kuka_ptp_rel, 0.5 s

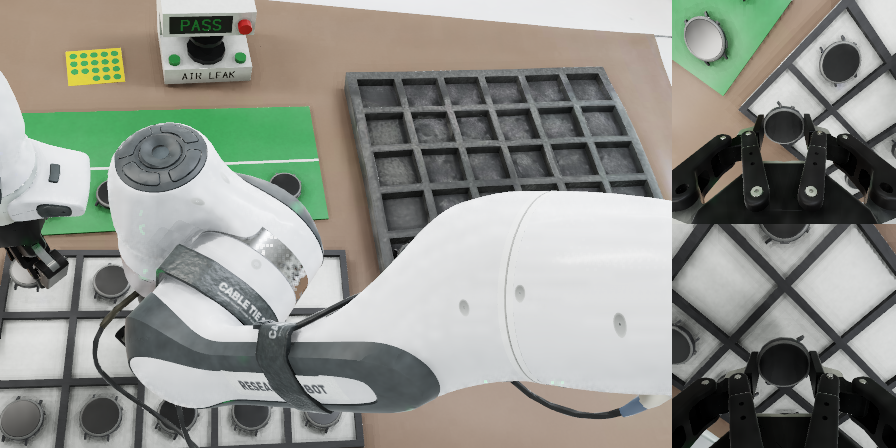R joints 31 10 22 -122 -5 132 11, 327 49 64, -1 0 -100, 73 -68 0, 46. L joints -16 -9 -13 -146 -2 137 19, 407 223 61, 2 1 -100, -68 -73 -2, 46. Camera 3 -1 858, 51 -15 -85, -4 -99 15

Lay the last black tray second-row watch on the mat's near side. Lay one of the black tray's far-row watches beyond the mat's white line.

R: PTP_REL {A1 -0.03, A2 -0.04, A3 0.04, A4 0.18, A5 0.02, A6 -0.19, A7 -0.05}
R: GRIP(6.3)
L: PTP_REL {A1 0.14, A2 0.09, A3 -0.08, A4 0.11, A5 0.00, A6 -0.03, A7 0.00}
L: GRIP(5.6)
